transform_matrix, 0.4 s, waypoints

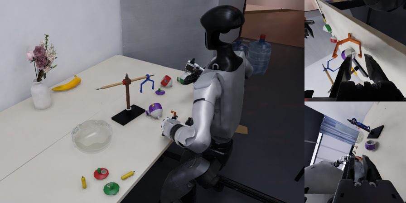R 209 -151 136, 38 92 -8, 36 -22 -91, 17. L 164 80 37, 46 -69 -55, -2 61 -79, 30. Camera -264 889 718, 46 -72 -52, -84 -54 0
right matrix: 0.852 0.356 0.384 0.209 -0.322 -0.223 0.920 -0.151 0.413 -0.907 -0.076 0.136; gripper: 0.017
left matrix: -0.886 -0.021 0.463 0.164 -0.377 0.613 -0.694 0.080 -0.269 -0.790 -0.551 0.037; gripper: 0.030

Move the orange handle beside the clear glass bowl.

right matrix: 0.850 0.357 0.387 0.208 -0.324 -0.224 0.919 -0.151 0.415 -0.907 -0.074 0.135
left matrix: -0.887 -0.042 0.460 0.167 -0.384 0.622 -0.683 0.074 -0.258 -0.782 -0.567 0.028
